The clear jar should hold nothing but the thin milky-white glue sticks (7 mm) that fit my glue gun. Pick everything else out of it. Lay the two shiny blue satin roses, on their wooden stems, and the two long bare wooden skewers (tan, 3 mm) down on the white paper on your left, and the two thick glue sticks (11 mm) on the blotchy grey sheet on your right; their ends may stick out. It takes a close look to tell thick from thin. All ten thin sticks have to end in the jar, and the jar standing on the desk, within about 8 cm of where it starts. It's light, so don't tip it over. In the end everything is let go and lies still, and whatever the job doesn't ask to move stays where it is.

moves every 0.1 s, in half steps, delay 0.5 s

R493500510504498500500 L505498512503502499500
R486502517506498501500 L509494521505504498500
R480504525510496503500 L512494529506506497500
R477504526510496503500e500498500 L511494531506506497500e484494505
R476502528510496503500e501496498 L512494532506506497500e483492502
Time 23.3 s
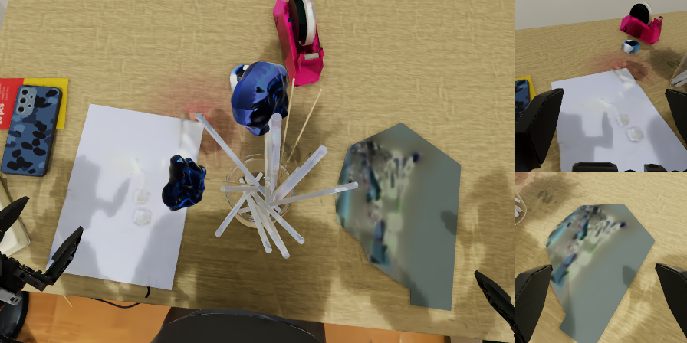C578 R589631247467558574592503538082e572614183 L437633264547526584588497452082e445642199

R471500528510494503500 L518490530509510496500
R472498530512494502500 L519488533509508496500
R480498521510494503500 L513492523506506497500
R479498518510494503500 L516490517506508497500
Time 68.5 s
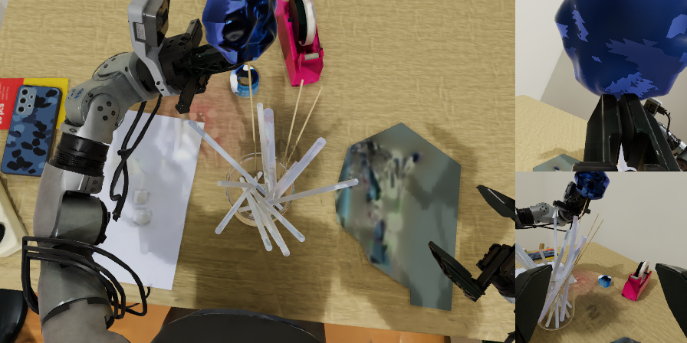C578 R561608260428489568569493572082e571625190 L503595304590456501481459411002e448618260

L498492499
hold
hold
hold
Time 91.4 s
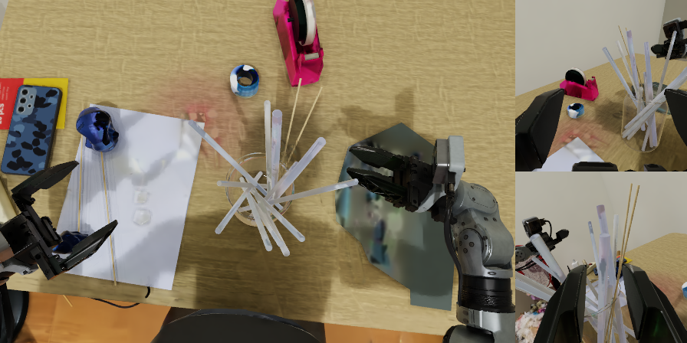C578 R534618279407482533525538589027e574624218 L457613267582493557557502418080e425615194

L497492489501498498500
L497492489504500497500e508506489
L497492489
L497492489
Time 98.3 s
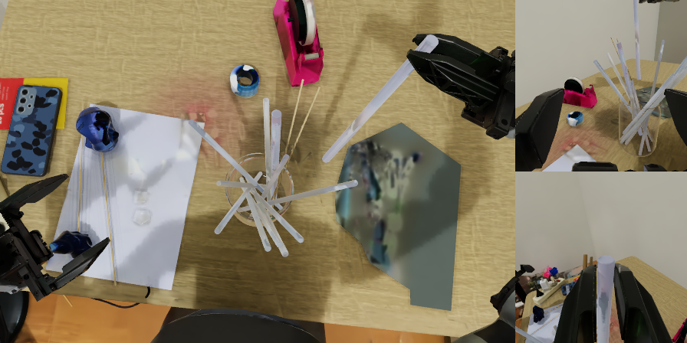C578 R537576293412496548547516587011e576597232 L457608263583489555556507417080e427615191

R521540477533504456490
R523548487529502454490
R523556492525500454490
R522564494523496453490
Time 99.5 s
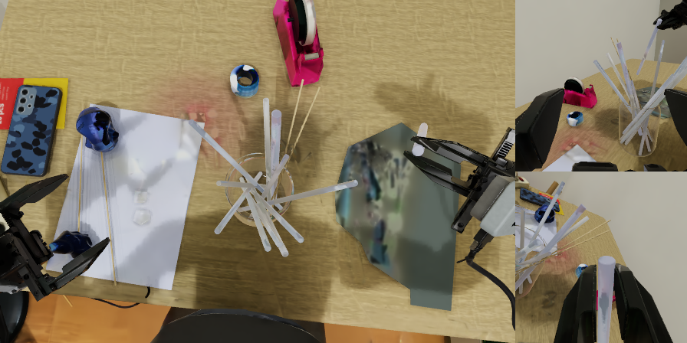C578 R545601278418523553533443575011e580612212 L457608263583489555556507417080e427615191

R505586466510480456490
R505588462508480456490
R505592457503480456490
R501566469501486469490e500494479
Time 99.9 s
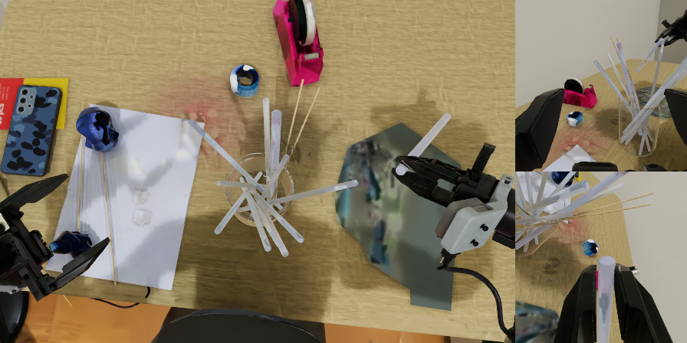C578 R546614276423539550511430571011e579615210 L457608263583489555556507417080e427615191

R499566468500484470490e502494480
R499572463500482470490
R498568465500484475490
R500572466498484474490
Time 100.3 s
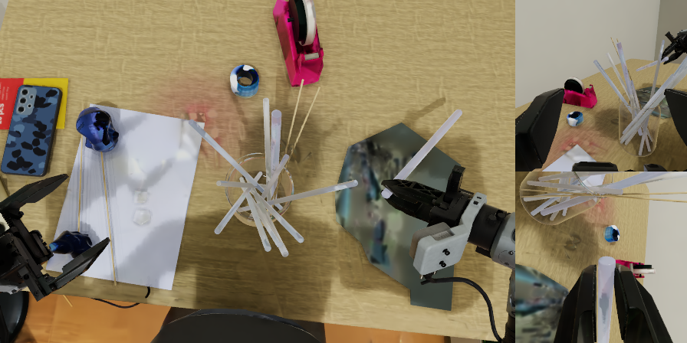C578 R547627270429554545486426566011e579616207 L457608263583489555556507417080e427615191

R501578464497484471490
R502580462497484471490
R505584462495484472490
R506586464495484472490
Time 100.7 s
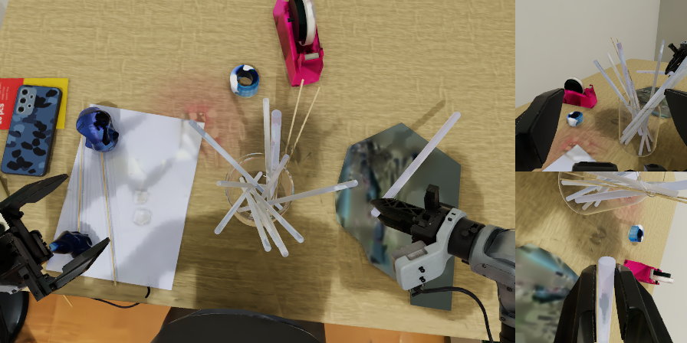C578 R547638266435565540467429562011e578617204 L457608263583489555556507417080e427615191

R506580467494486477490
R509574471495490479490
R509566475493492483490
R508558477491492486490
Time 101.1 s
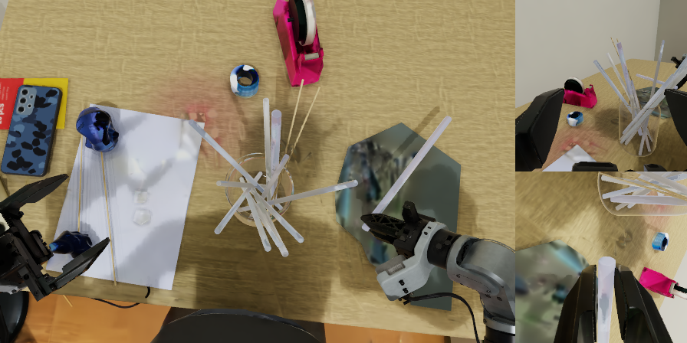C578 R547649261442574536452434558011e576621202 L457608263583489555556507417080e427615191

R506548481492494489490
R505540482493494492490
R502534483495496493490
R501530485495496493490
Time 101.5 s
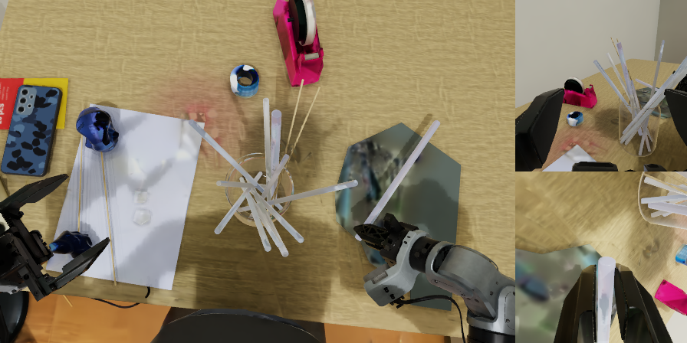C578 R548660258450580532440441554011e573625202 L457608263583489555556507417080e427615191

R499528486496498495490
R501526485496498495490
R501524485496498495490
R502524488496498495490
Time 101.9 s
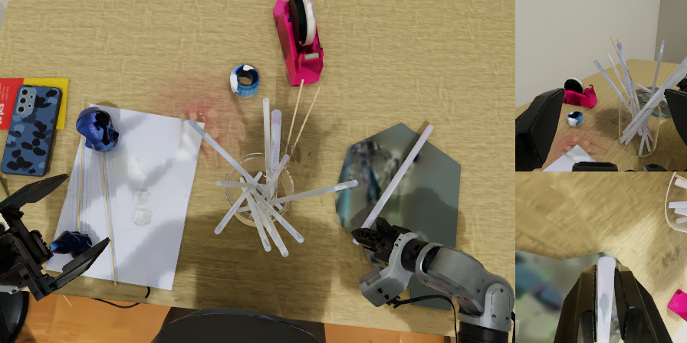C578 R549667257453584529435445553011e572628202 L457608263583489555556507417080e427615191

R502520488496498495490
R499514488495498497515
R499510488496498498515
R498510487496498500512
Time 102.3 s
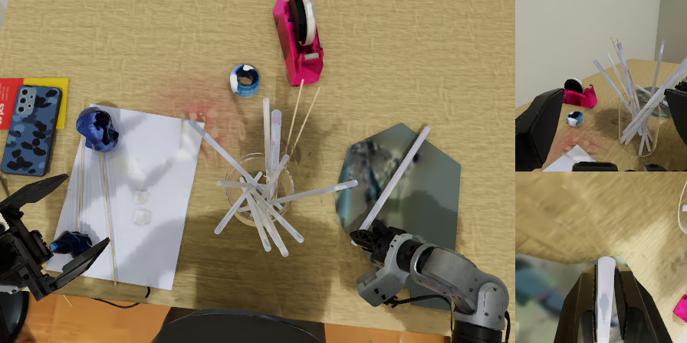C578 R549670256455585528433447552011e571629202 L457608263583489555556507417080e427615191

R498510487
R498510487
R499508490
R499506493
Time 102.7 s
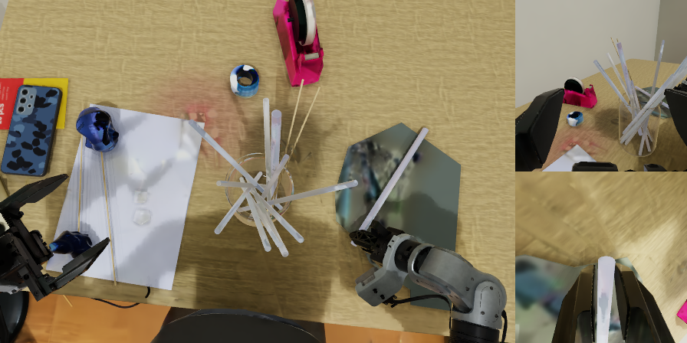C578 R550672256457586528431449552018e570630202 L457608263583489555556507417080e427615191

R498502495
R500502496
hold
hold
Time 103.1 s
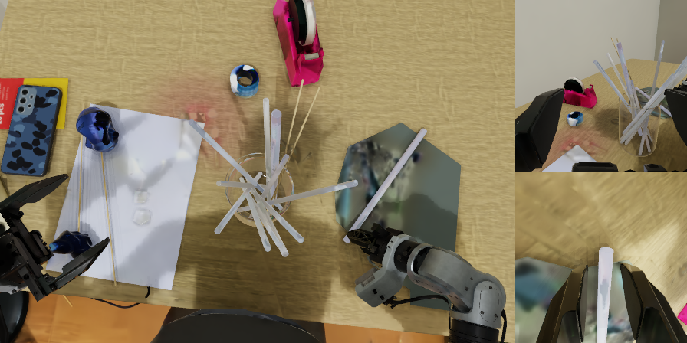C578 R549672256457586527431449552025e570630202 L457608263583489555556507417080e427615191

hold
R513472493
R526446485
R529412493499506511500
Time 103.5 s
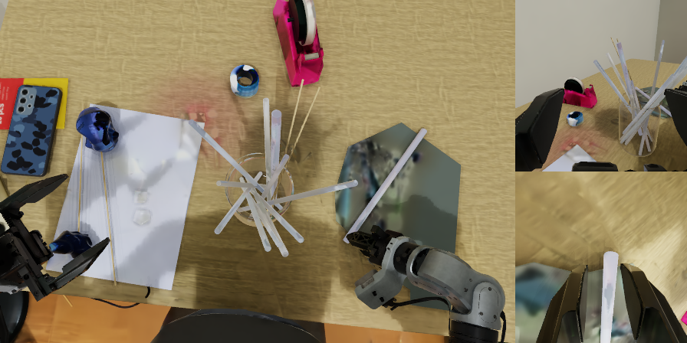C578 R549673255457586526431450552025e570630202 L457608263583489555556507417080e427615191

R522396505498514520500
R503398524495524529500
R490410535493530535500
R477422547492534536500
R473432547489534537500
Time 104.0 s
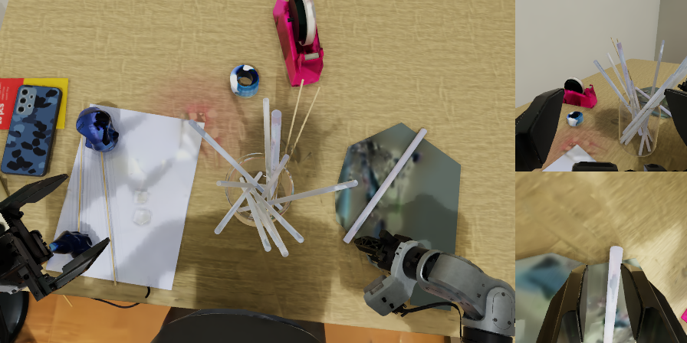C578 R553668252458587524430452553025e573625201 L457608263583489555556507417080e427615191

R470438547489534537500
R470440547487532536500
R471442550486532534500
R471442550485532533500
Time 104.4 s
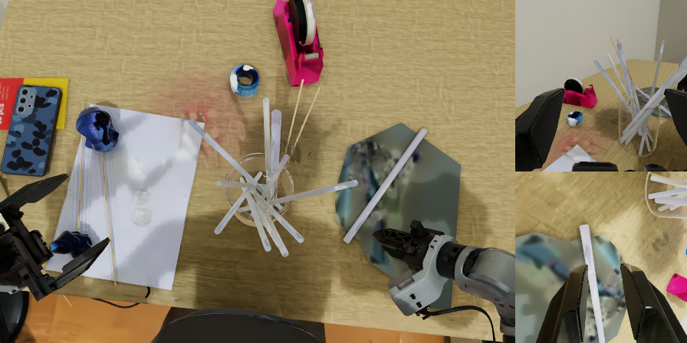C578 R554653256449582527444445562025e579615201 L457608263583489555556507417080e427615191

R473442549482532533500
R475440550481532535500
R477436551479530534500
R478436549477530533500
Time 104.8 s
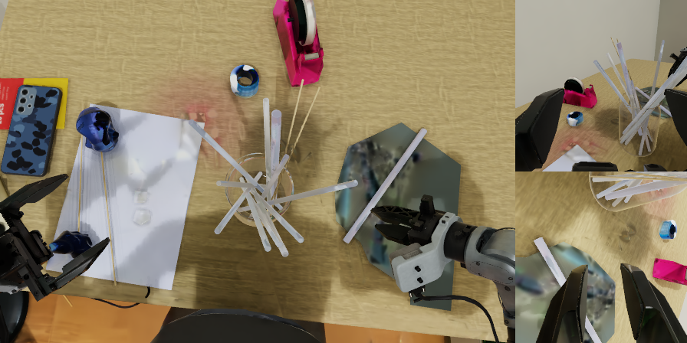C578 R549643264439572532469441575025e580612204 L457608263583489555556507417080e427615191

R482434547476530532500
R482434545476528532500
R484432542473528533500
R485432540471526532500
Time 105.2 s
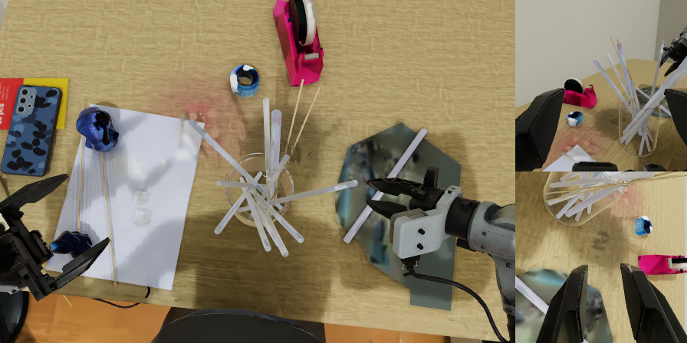C578 R544633272432563537494445583025e581609209 L457608263583489555556507417080e427615191

R486432534469526533500
R483430527469526531500
R476434519467524532500
R473436513467522532500
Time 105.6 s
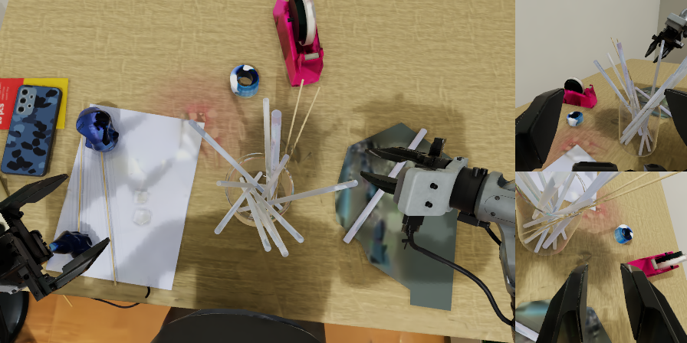C578 R540621280427555540516457589025e581606216 L457608263583489555556507417080e427615191

R461448504465520531500
R455460499466520529500
R466478495475512521500
R470496493484506512500
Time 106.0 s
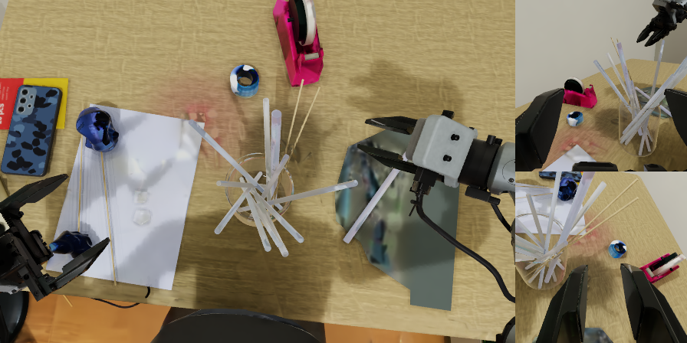C578 R535608286423548542537479591025e579602225 L457608263583489555556507417080e427615191

R473500495493506508500
R469502495496504507500
R475500496498502508500
R481498497499502506500
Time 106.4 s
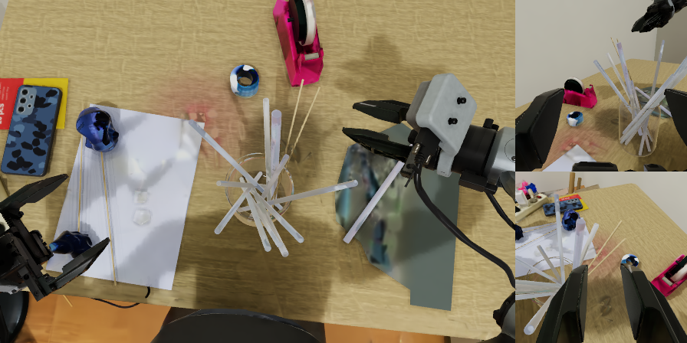C578 R529602287420543542547501588025e577599230 L457608263583489555556507417080e427615191

R485496499500502504500
R488494498500502504500
R489494499
R489494499502502505500
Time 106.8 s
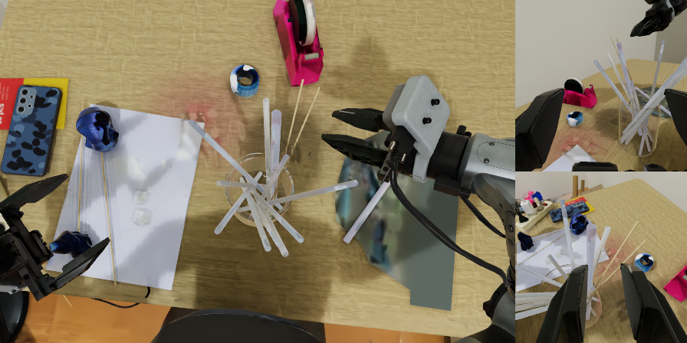C578 R524605285420543541549510586025e576601232 L457608263583489555556507417080e427615191

R488494501e493514510
R490492501
R496488503
R504488505
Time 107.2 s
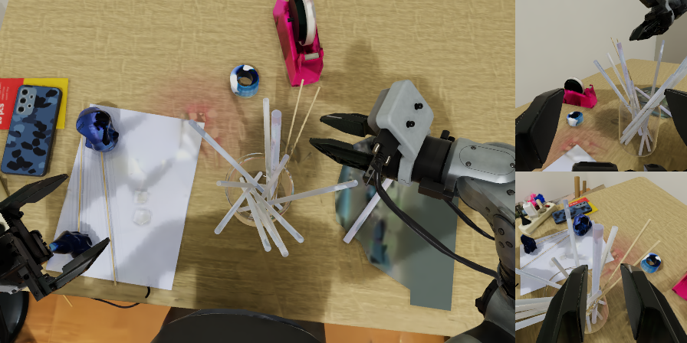C578 R521607285419543540550513586025e575604234 L457608263583489555556507417080e427615191

R503488504
R503488504
R502486505
R503490504
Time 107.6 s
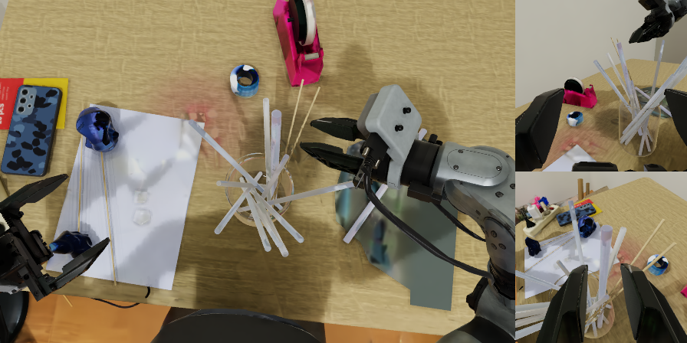C578 R519607284418542539549515586025e575605234 L457608263583489555556507417080e427615191

R503492504
R501494503
R501498503
hold
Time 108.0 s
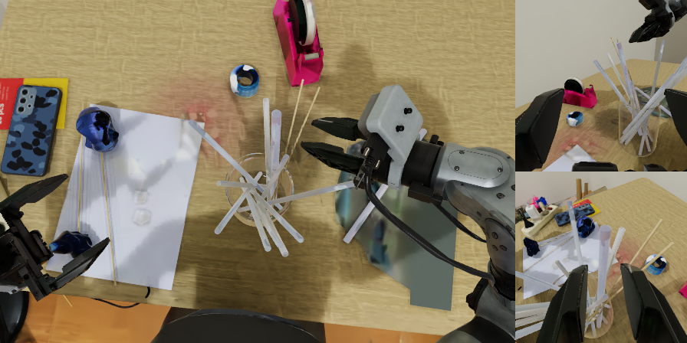C578 R519607284418542540550514586025e575605234 L457608263583489555556507417080e427615191

hold
hold
R491504504498508499500
R483508507498514499500
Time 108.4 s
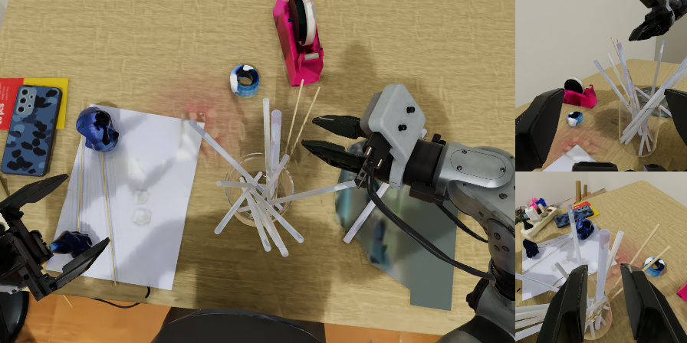C578 R519606284418541541550514586025e574605235 L457608263583489555556507417080e427615191

R471510503496516498500
R469512499497518496500
R469514503497510496500
R469516506e493498510
R470518513e495494509
R466522516
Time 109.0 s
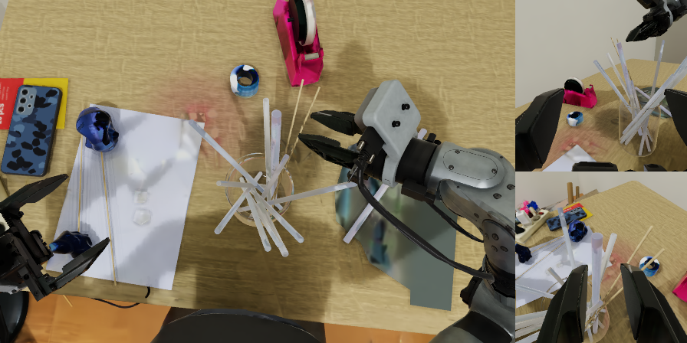C578 R517607287422541548557513581025e573607237 L457608263583489555556507417080e427615191

R469518511
R479516509
R493510505501502498475
R495504502501500498475
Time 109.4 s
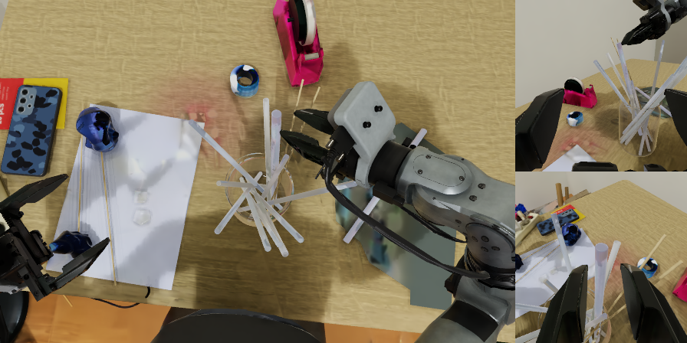C578 R513608288426543552561512578025e570608240 L457608263583489555556507417080e427615191

R498502499500500500487
R496502498500498500490
R496502498500498500490
R496502498500498500490
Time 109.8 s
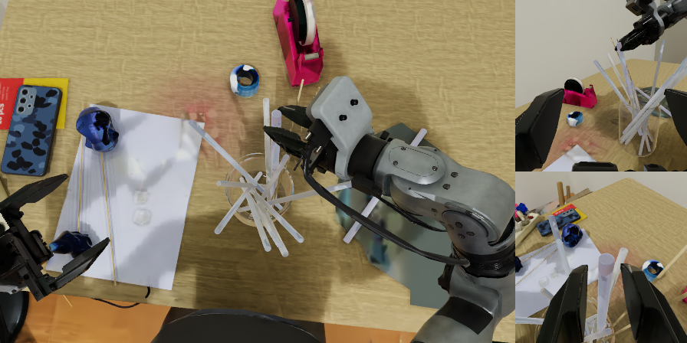C578 R509611290425543551561513578019e569608241 L457608263583489555556507417080e427615191

hold
hold
R495484504
R495466509499498497490
R491442516495496497490
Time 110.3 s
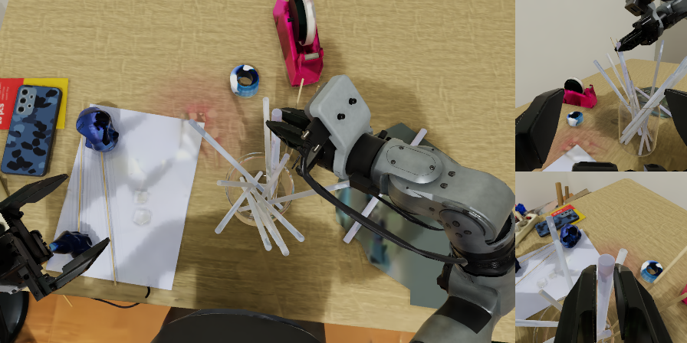C578 R509611290425543551561513578011e569609242 L457608263583489555556507417080e427615191

R490432518493494496490
R484420517493494496490
R480416516494496494490e464402519
R472414514495498493490e458398511
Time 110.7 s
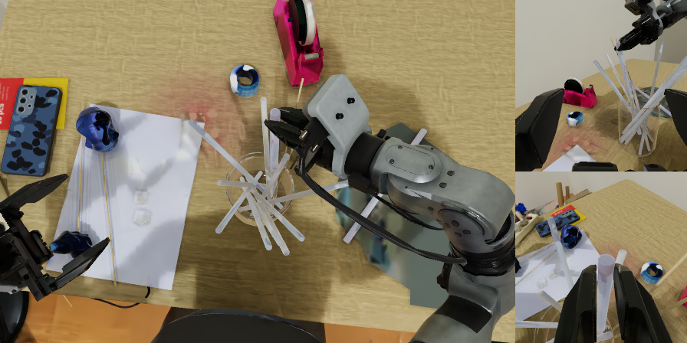C578 R508609291425542551560512579011e568607243 L457608263583489555556507417080e427615191

R469416511498500492490
R480452507496502495490
R498488508495504497490
R506508506494504499490
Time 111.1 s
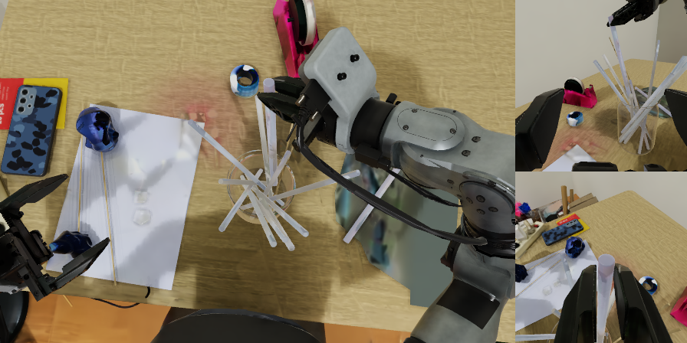C578 R505594293424544548557509582011e563594248 L457608263583489555556507417080e427615191

R502504501
R502504501
hold
hold
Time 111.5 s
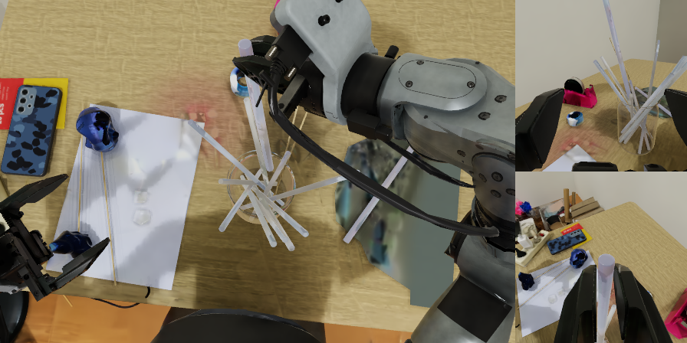C578 R500581295425546548557507582011e556580249 L457608263583489555556507417080e427615191

hold
hold
hold
hold
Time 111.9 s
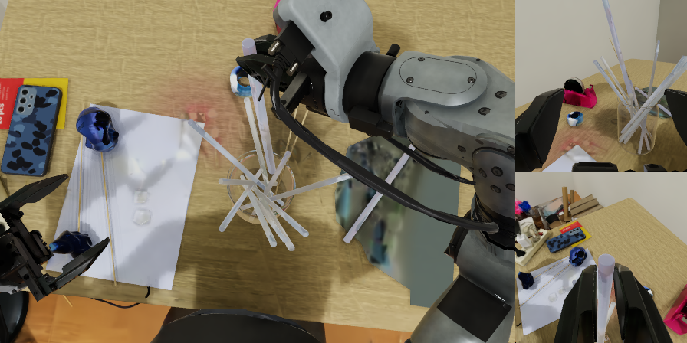C578 R500581295426547548557508582011e556580249 L457608263583489555556507417080e427615191

hold
R517480477503492515490
R533462456504484530490
R542448439510476540490
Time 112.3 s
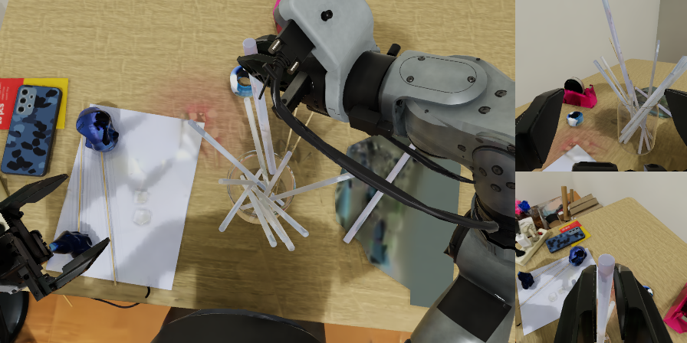C578 R500581295426547548558508581011e556580249 L457608263583489555556507417080e427615191

R539442432517474541490
R524458452514480528490
R532446449521480525490
R547436443524480527490
R569414448524490518490
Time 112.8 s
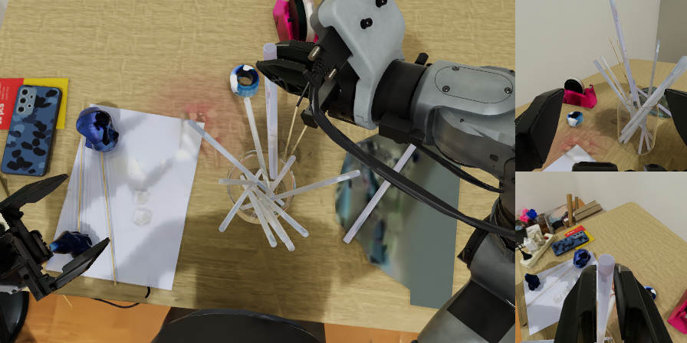C578 R506578291419538545553515584011e562583246 L457608263583489555556507417080e427615191

R567400456525498509490
R567432486521512491490
R569484519513524480490
R565522549515526472490
